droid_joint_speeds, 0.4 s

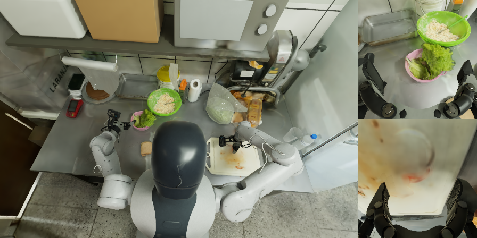R joints 42 -40 -69 -93 -33 -44 26, 402 -386 40, 0 0 -100, 100 -2 0, 102. L joints 83 -83 -123 -127 50 -33 -62, 457 344 255, 93 -27 -26, -28 -96 -2, 121. Camera -81 -15 1167, 51 3 -86, 7 -100 1

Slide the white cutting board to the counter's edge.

[-0.22, -0.15, 0.11, 0.33, -0.05, -0.09, -0.18, 0.15, 0.00, 0.00, 0.00, 0.00, 0.00, 0.00, 0.00, 0.00]
